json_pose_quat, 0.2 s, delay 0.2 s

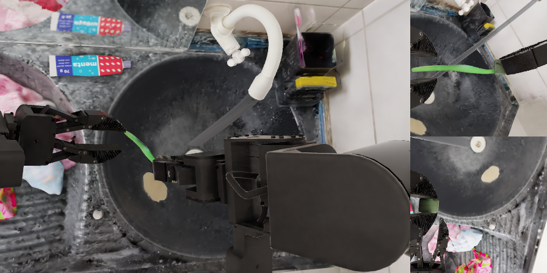R 311 -62 181, 13 38 -92, -12 92 36, 20. L 366 21 96, 0 -91 -43, -88 20 -43, 31. Camera 286 -5 726, 12 -21 -97, -4 -98 20
{"right": {"position": [0.311, -0.062, 0.181], "rotation": [0.077, -0.046, 0.978, 0.190], "gripper": 0.020}, "left": {"position": [0.366, 0.021, 0.096], "rotation": [0.274, 0.431, -0.726, 0.461], "gripper": 0.031}}

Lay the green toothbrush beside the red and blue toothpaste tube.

{"right": {"rotation": [0.077, -0.046, 0.978, 0.189], "gripper": 0.000}, "left": {"position": [0.364, -0.007, 0.084], "rotation": [0.275, 0.429, -0.726, 0.461], "gripper": 0.030}}
